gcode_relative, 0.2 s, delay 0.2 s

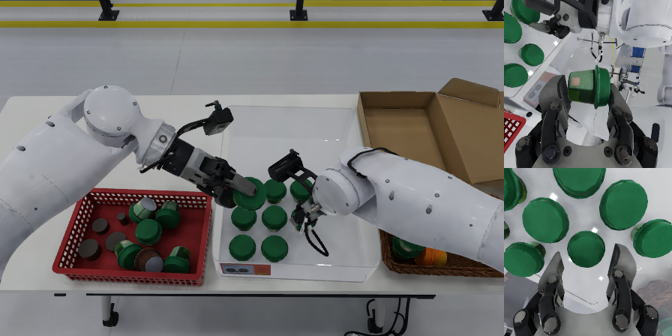R 530 -86 63, 26 21 -94, 63 -78 0, 67. L 472 43 246, -24 -85 -47, -30 -40 87, 54. Camera 153 18 773, 57 2 -82, 1 -100 -2

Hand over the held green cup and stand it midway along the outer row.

T1 G91 G1 X-9.3 Y-3.0 Z26.4 A0.4 B-0.8 C1.8 S66.0
T2 G91 G1 X0.2 Y-0.6 Z0.6 A0.0 B0.0 C0.0 S43.4
